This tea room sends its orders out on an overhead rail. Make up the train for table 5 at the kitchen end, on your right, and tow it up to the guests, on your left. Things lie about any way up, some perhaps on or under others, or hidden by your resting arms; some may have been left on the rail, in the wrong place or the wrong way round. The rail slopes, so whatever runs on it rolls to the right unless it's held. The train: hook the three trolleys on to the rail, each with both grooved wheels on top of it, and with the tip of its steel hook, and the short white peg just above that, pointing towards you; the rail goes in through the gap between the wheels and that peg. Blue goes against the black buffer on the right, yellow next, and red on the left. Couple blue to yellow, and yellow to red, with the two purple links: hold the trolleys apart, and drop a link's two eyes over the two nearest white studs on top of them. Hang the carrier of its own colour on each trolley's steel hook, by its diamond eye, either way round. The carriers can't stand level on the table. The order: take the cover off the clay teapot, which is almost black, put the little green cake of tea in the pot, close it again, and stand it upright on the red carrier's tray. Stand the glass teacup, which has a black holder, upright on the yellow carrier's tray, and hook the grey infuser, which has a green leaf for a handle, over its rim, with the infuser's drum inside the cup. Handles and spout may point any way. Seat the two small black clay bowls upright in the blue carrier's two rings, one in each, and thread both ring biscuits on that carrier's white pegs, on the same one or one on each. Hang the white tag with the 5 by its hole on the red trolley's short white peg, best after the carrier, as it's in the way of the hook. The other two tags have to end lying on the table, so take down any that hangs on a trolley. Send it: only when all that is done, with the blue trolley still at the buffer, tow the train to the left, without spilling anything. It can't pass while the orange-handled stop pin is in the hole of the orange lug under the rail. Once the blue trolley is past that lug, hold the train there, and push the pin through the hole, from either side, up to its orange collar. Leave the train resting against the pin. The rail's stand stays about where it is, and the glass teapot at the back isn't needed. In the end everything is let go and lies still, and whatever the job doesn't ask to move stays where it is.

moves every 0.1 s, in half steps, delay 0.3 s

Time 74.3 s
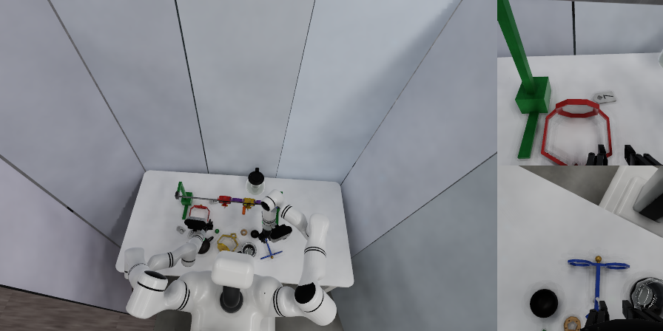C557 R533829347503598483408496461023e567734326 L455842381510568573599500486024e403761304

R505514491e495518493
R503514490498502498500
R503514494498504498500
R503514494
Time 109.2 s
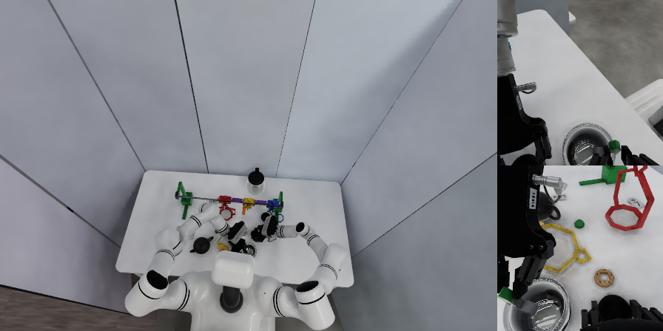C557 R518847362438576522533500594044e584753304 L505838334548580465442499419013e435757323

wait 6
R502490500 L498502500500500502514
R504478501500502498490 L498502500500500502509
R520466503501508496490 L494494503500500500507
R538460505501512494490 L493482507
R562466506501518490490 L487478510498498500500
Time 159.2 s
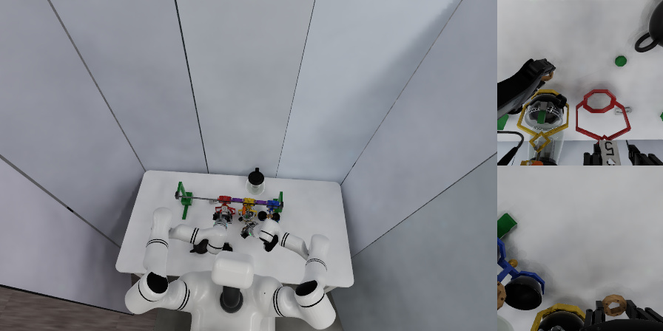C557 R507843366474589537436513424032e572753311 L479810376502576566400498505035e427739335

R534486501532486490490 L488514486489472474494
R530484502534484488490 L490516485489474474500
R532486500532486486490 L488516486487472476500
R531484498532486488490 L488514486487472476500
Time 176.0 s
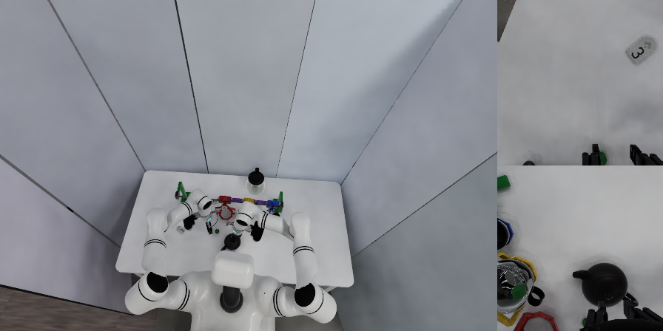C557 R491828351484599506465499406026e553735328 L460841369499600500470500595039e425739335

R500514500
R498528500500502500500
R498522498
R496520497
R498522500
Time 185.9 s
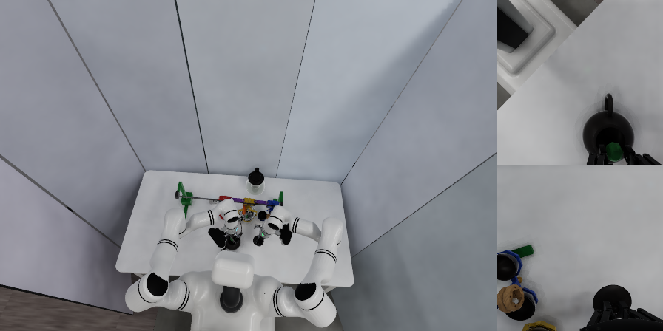C557 R522831349484599506464500407012e580732322 L490834353500600500436500577022e441740335

L498518500
L498514500
L500512500
L500512500500502502490
L498514500
L500510500
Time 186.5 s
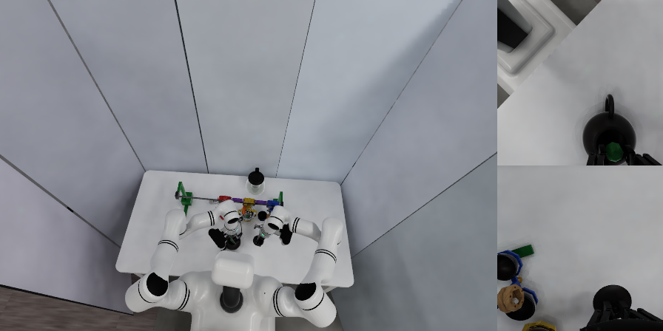C557 R522831349484599506464500407012e580732322 L490836353500600500436500577022e442741334

L500510500
L500512500
L498508500
hold
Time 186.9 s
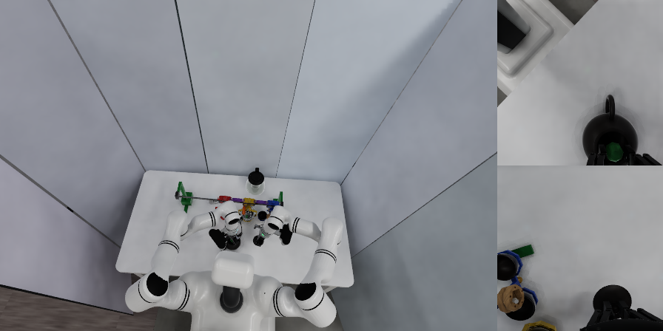C557 R522831349484599506464500407012e580732322 L490838353499600500437499578022e443742333

hold
hold
hold
L500500500500500500514
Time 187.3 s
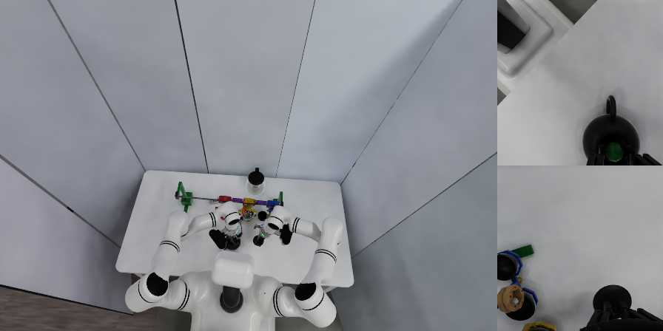C557 R522831349484599506464500407012e580732322 L490839353499600500437499578022e443743333

L500500500500500500509
L500500500500500500507
hold
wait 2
L500490500
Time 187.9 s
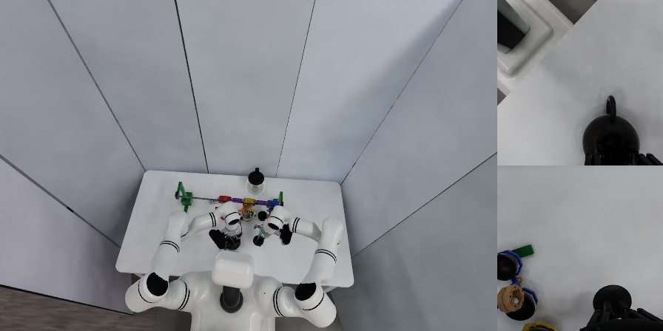C557 R522831349484599506464500407012e580732322 L490839353499600500437499578031e443743333

L500480500
L496470499502500498500
L494466497505500495500
L485472492510500489500
L477478489512500485500
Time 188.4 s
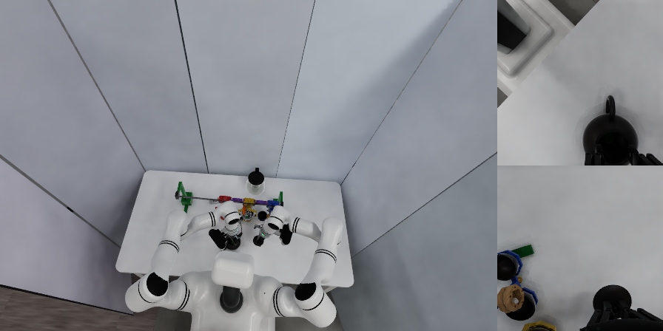C557 R522831349484599506464500407012e580732322 L490837352500600501437499578031e441742334

R473500503500506500490 L466492481517500480495
R449502505500512500490 L462502479522500473495
R429504505500514500490 L461508477522500475500
R425504506500514500490 L466506479519498478500
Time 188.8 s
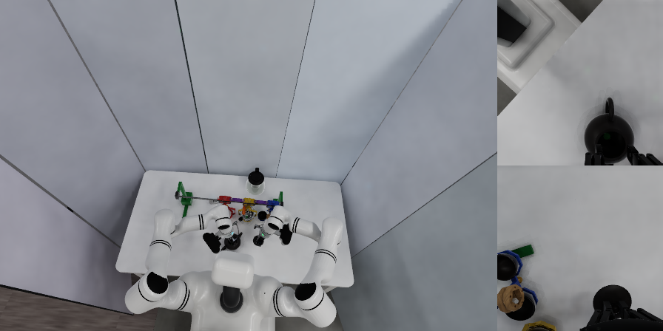C557 R521831349485599506462500408012e578733322 L487831350511599510437499578029e426743332

R431504505502510502490 L474504482515500482500
R433504505502512500490 L472506482515500482500
R430504507500514500490 L472506482517498480500
R431502503500510502490 L470506480513498481500
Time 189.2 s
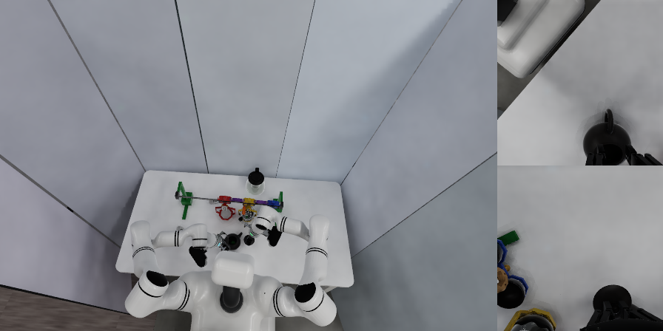C557 R509832350485599508453500412012e568735325 L481833345526594522437499578026e407747323

R443504501500510500490 L472506482513500481500
R453502502502508500490 L472506484515500482500
R460500501502506500490 L474508480512498485500
R473502503 L481506487509498491500
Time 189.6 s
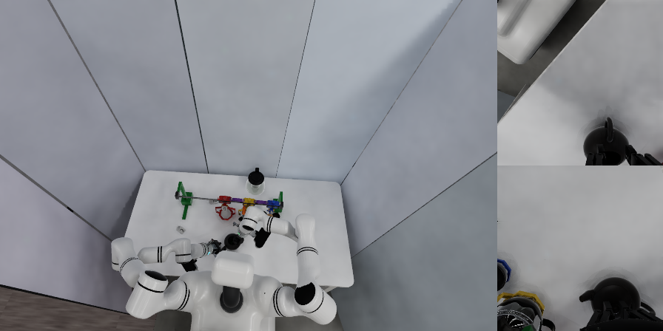C557 R497833352485598509444500417012e557737327 L477833342539586532438499578026e394750308

R488500500 L485510492510498489500
L489514494510500487500
L485516492508500489500e490500450
L490508497505500495500
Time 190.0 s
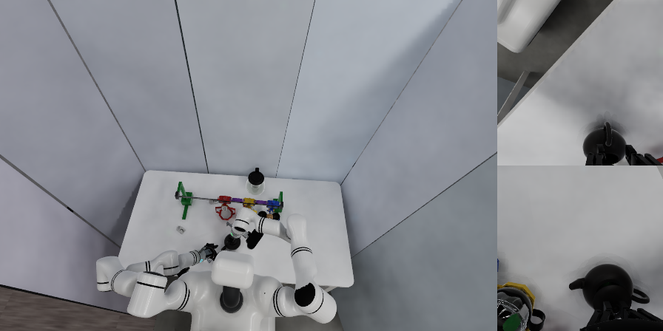C557 R490833352486598511441500419012e550737327 L474834339548578540437499578026e386751292

L494510501502498498500
L501510504502498498500
L503512504503500496500
L503510504
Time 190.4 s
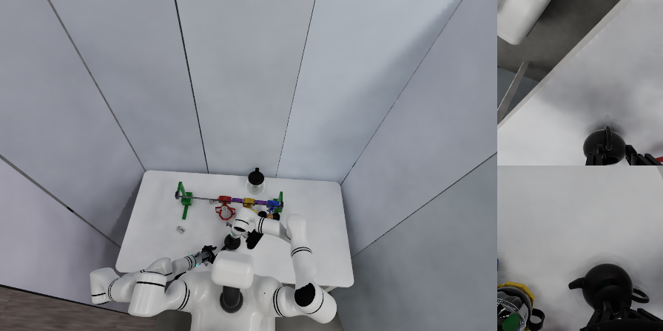C557 R490833352486598511441500419012e550737327 L472836338553573543437499578026e385751283

L499510504502500498500
L502504502
hold
hold
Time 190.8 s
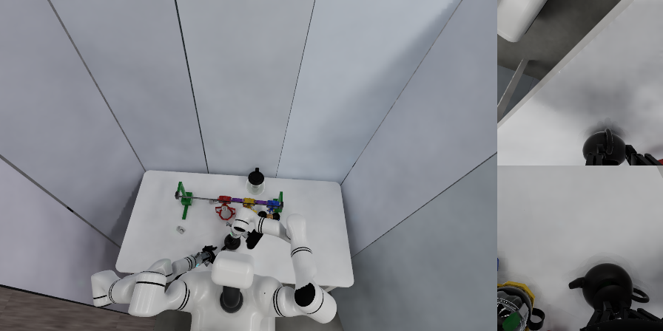C557 R490833352486598511441500419012e550737327 L473838339555571544438499578026e386752282

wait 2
R500506500
R500510500
R500514502
R504512501
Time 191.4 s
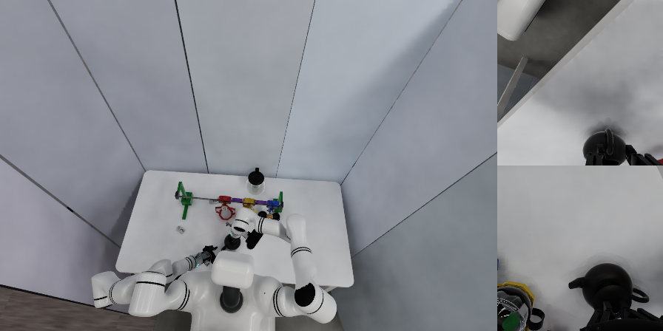C557 R490833352486598511441500419012e550737327 L473838339555571544438499578026e386753281

R502512500
R504514501
R504516501
R504512501
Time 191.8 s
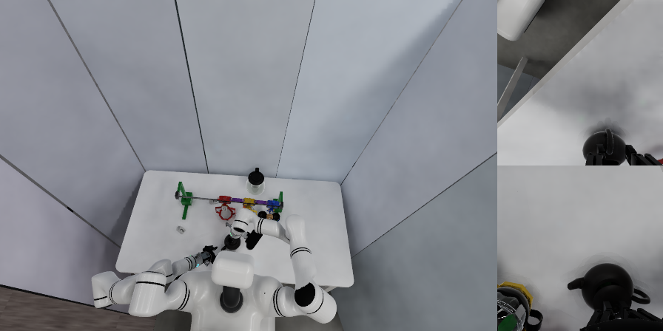C557 R490835352486598511441500419012e549738327 L473838339555571544437499578026e386753281

R502512500e494494503
R502512500e492494503
R501506504
R504502503
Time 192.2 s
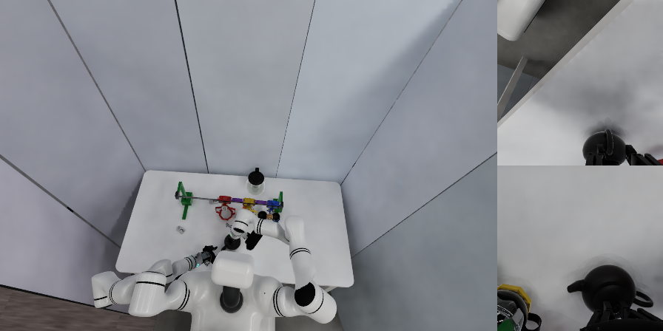C557 R490837352486598511441500419012e549739326 L473838339555571544437499578026e386753281

hold
hold
R504502501
R504502501
